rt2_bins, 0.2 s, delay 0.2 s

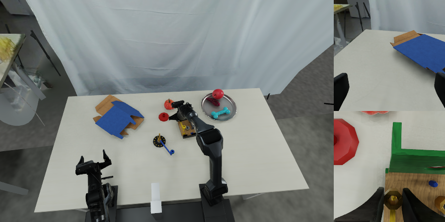R 455 -140 62, 31 4 -95, 20 -98 3, 20. L 170 334 170, 92 30 -25, 31 -95 -2, 100. Camera -149 -11 1054, 56 -4 -83, -3 -100 3

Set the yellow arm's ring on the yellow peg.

0 128 127 125 128 128 128 213 128 128 128 128 128 128 0
